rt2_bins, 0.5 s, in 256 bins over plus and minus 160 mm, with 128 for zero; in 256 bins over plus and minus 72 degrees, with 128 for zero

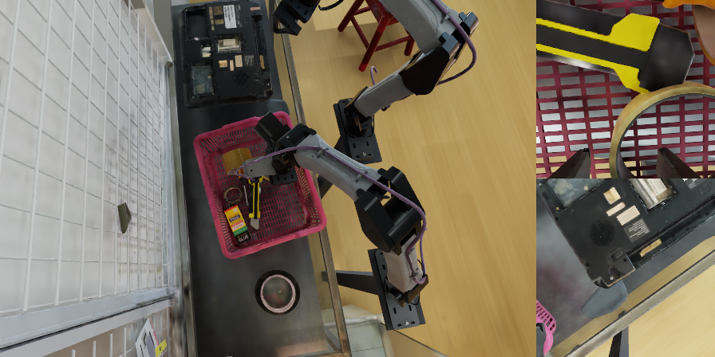R 193 -426 310, 39 -28 -88, -59 -81 -1, 89. L 268 -120 48, 22 1 -98, 7 -100 0, 32. Camera 324 130 928, -4 -27 -96, -99 16 0

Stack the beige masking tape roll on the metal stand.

0 128 128 128 128 128 128 0 127 129 117 128 128 128 165
